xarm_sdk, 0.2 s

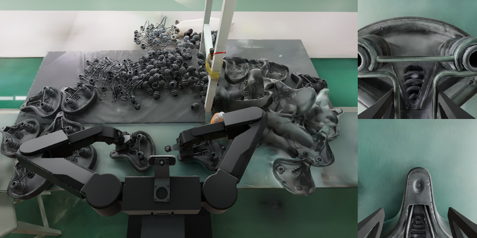R 274 -93 101, -1 4 -100, 98 20 0, 77. L 306 195 99, -3 -49 -87, -99 -8 8, 48. Camera -151 -47 1166, 51 -2 -86, -1 -100 1
right.set_servo_cartesian([273.7, -93.1, 101.0, -179.9, -2.6, 101.6])
right.set_gripper_position(651)
left.set_servo_cartesian([306.5, 194.7, 99.4, 175.0, -28.8, -82.8])
left.set_gripper_position(408)

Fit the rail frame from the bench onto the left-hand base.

right.set_servo_cartesian([273.6, -93.1, 101.1, -179.9, -2.6, 101.6])
right.set_gripper_position(662)
left.set_servo_cartesian([303.1, 192.3, 99.5, 174.5, -29.0, -83.4])
left.set_gripper_position(366)
